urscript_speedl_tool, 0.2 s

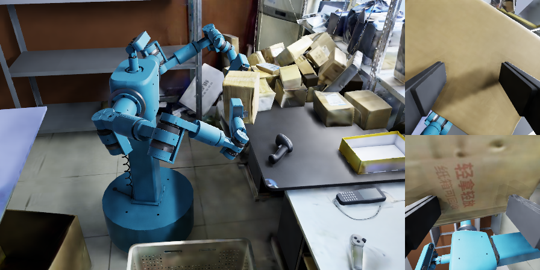R 137 802 1385, -3 15 99, 0 99 -15, 72. L 191 771 1565, 14 20 -97, 45 -89 -12, 59. Camera 992, 0 56 83, 100 0 0

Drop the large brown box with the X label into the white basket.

speedl(in_tool([-0.023, 0.124, -0.222, 0.01, -0.07, -0.01]), a=5) # right
rq_move(0) # right
speedl(in_tool([-0.049, -0.066, 0.239, -0.05, -0.18, -0.02]), a=5) # left
rq_move(49) # left
